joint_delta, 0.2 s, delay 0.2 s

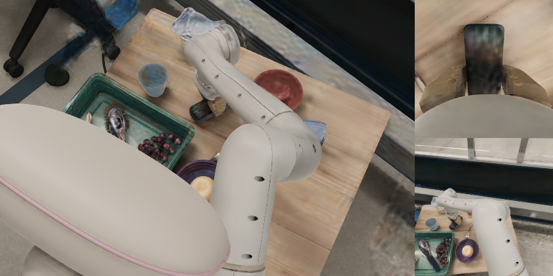R joints 17 63 49 54 -43 80 -91, 668 154 32, 0 0 -100, 52 86 0, 47. Camera 39 -147 1310, 38 19 -91, 45 -89 0

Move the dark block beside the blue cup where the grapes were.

R501507499500497495502517
